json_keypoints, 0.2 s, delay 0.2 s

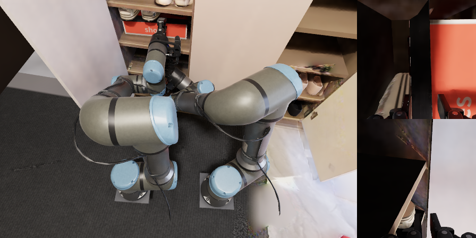R 531 146 478, 37 81 45, -91 42 0, 14. L 620 93 598, 100 -5 -3, -3 0 -100, 36. Camera -185 -16 1156, 50 2 -87, 7 -100 1
{"right": {"points": [486.9, 48.3, 424.4, 546.9, 138.8, 478.3, 516.1, 152.8, 478.4]}, "left": {"points": [499.9, 99.8, 602.6, 618.7, 93.5, 570.4, 620.6, 93.5, 626.5]}}

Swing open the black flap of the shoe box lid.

{"right": {"points": [487.0, 48.3, 424.2, 547.0, 138.7, 478.1, 516.1, 152.8, 478.2]}, "left": {"points": [519.5, 97.9, 605.0, 638.4, 91.7, 573.2, 640.2, 91.5, 629.0]}}
